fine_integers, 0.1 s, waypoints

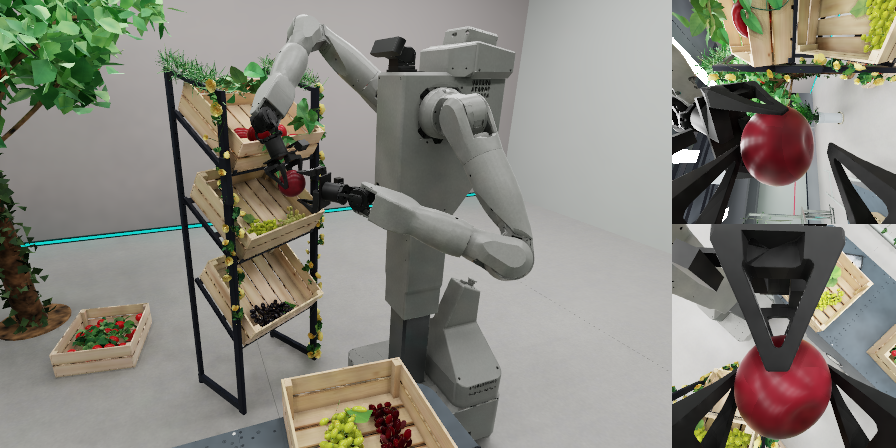R 475 32 1153, -33 33 -88, 71 70 0, 83. L 452 47 1142, 68 -73 4, 2 -3 -100, 89. Camera 750 1244 1466, -31 -89 -34, -95 33 0
47486,3168,115313,-10401,-24707,-2568,8338,45188,4704,114203,-6982,17428,-18132,8948

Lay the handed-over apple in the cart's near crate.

47513,3136,115314,-10395,-24695,-2729,6801,47083,3078,114714,-6993,17272,-18147,8745
